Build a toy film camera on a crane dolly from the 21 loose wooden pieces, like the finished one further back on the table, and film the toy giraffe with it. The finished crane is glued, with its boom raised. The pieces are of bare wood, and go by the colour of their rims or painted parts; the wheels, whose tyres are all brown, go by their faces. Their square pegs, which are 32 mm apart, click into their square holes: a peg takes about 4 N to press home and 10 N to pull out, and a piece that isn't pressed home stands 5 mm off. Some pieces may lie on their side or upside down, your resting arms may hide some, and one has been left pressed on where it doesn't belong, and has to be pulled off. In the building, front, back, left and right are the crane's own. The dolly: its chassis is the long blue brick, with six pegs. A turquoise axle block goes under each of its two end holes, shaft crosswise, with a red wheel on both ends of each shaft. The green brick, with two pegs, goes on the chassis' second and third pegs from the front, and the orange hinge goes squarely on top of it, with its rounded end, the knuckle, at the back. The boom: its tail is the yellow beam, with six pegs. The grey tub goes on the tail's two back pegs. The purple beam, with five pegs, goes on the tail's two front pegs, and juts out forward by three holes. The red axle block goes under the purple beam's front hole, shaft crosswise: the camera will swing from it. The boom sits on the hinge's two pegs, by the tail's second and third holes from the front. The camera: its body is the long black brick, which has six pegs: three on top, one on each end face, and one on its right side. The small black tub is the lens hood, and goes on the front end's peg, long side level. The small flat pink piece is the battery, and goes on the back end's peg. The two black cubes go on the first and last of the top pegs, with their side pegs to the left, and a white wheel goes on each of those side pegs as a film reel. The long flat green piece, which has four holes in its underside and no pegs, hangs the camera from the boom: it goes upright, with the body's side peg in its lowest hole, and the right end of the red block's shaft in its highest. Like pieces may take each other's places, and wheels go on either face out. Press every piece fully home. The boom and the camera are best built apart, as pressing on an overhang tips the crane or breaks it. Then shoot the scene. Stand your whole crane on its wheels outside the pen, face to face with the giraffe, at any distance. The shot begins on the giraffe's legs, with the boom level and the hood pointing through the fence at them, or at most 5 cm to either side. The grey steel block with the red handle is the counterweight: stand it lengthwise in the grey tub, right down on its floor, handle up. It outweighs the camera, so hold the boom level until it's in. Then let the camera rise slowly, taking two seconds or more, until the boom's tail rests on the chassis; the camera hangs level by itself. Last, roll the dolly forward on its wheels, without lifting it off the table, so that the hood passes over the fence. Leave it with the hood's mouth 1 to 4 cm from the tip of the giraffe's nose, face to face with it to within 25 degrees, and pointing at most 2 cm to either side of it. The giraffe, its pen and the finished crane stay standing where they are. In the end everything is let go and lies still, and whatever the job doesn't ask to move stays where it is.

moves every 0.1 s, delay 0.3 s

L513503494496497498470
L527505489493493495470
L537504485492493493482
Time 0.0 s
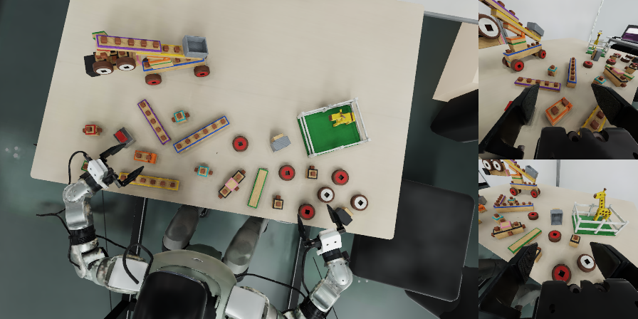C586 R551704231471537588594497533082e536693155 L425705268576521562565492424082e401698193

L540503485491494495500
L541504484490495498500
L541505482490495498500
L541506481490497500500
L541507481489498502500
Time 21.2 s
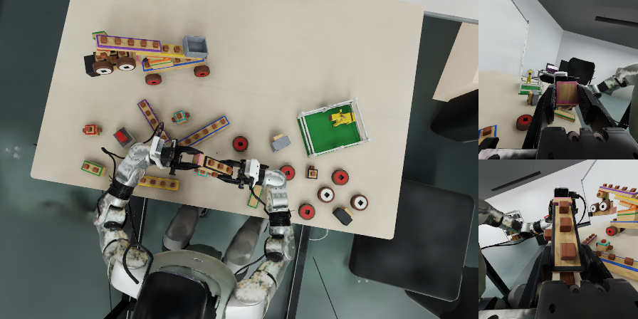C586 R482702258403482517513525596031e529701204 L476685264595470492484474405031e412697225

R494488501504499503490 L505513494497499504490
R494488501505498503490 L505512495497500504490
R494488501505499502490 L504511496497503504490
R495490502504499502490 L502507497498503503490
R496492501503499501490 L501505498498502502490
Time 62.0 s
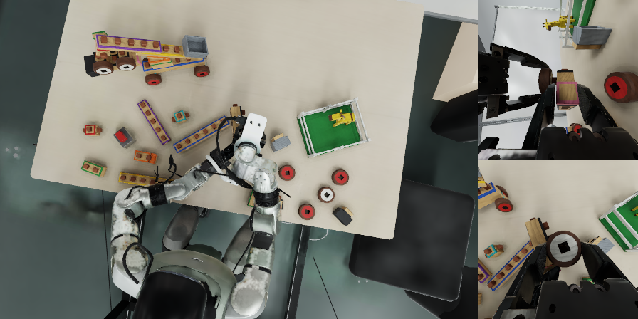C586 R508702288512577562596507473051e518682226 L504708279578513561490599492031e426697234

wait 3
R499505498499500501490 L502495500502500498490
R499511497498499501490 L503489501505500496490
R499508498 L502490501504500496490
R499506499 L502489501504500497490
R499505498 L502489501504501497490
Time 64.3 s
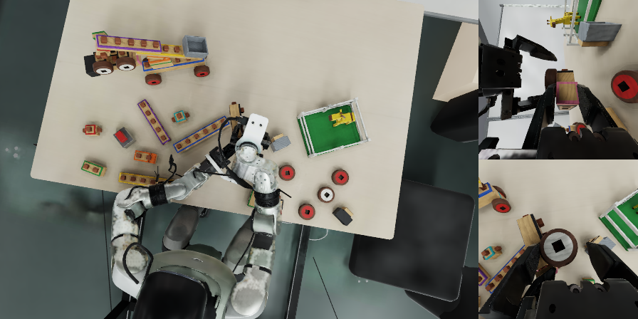C586 R509704288512577562595508471070e518682225 L504706280577509563493600495031e426697234

R496475489499499500500
R508473488500500502500
R521477489502501503500 L497507502498499502490
R523485493502503502500 L495512503497498504490
R526494492502504501500 L494515503496498504490
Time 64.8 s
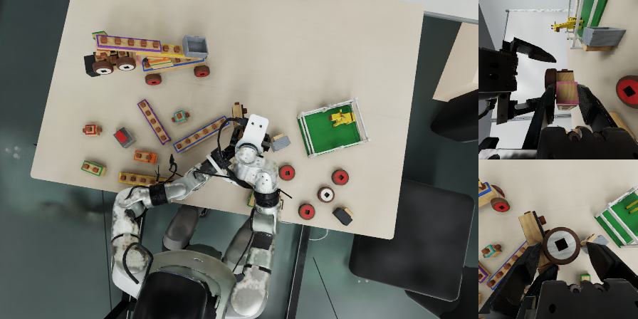C586 R509699285513579560596506472070e519682225 L506702278580504560497600499031e426697234

R534500490502506499500 L491516507496495504490
R546501487502507498500 L491512507497495503490
R542497490502508496500 L489508511498494502490
R550497488500511494500 L486506514499493502490
R559500484499514493500 L486505515500493502490
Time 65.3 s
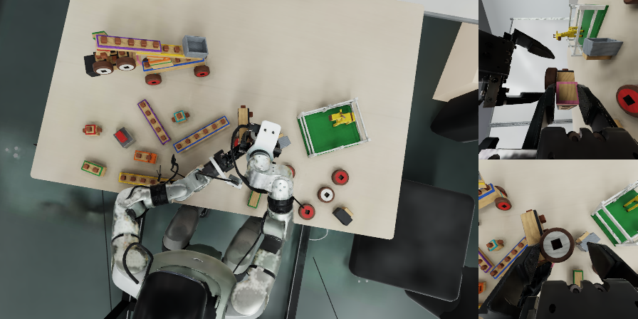C586 R515699282506579562596513475072e526682222 L509703275583506555495600497031e427697235

R569502479499516493500 L485505516500492502490
R561500482499516492500 L485503517501492501490
R565499480498517491500 L483502519501491500490
R569499476496518490507 L481501521501490500490
R578501471495519490500 L481501522501490500490
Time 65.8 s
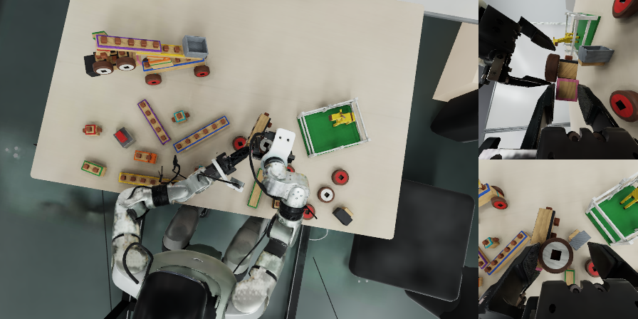C586 R524701278503578563595517475074e531685218 L510705273585508553494600495033e427697234

R534502484498506499500 L494497506
R526498487500505502514 L509500490499505499490
R531498484500508503500e514494487 L505500494
R539498479499510503496 L503500497
R527497486500507502491 L502500497
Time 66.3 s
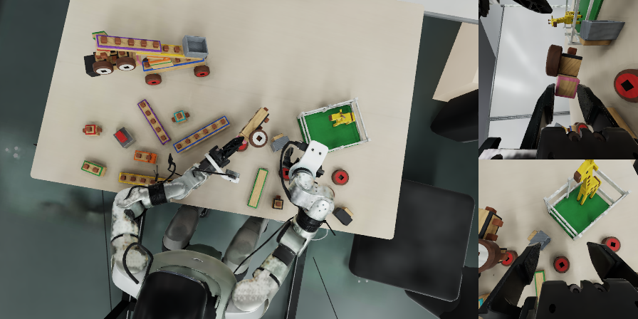C586 R546703270521580556590506458075e537684212 L504705280578508562494600496033e426697234

R524499485500508501494
R528501480499510499500e512497483
R528500481499510499500
R526498480500508498500
R525500477500507498500
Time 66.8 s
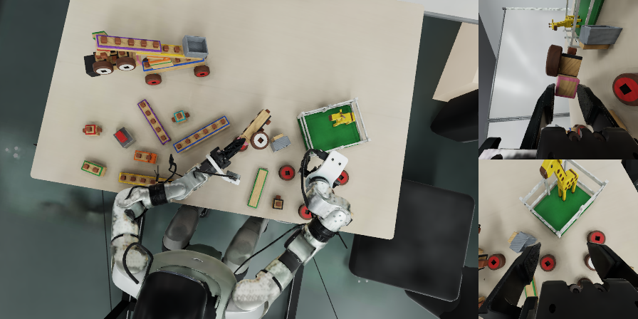C586 R559705261526583550584506446072e542683207 L504705279579508561494600495033e426697234

R529499474500507496500
R526496473500503498500e514490473
R525496469499501500500e515485470
R525496466498500500500
R519503471499501502500
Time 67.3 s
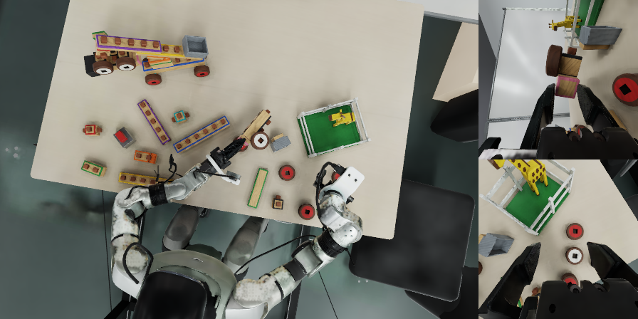C586 R569707251531584545580503439072e546683199 L505705279579508561494600495033e426697234

R524506467499505500500
R525508466499507499500e505495469
R519500479501505497500e504491476
R509500481502505497500
R500505481502504498500
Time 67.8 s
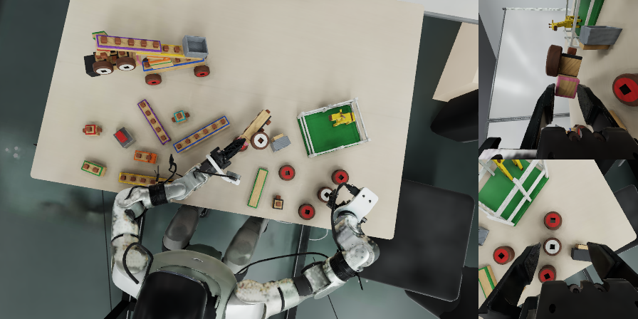C586 R578712235529588538578502437072e550681187 L505705279579508561494600495033e426697234

R497506478503504499500
R498500484504504498500e496501473
R501496491504503498500e499495479
R503497496504502498500
R502500501504502499500
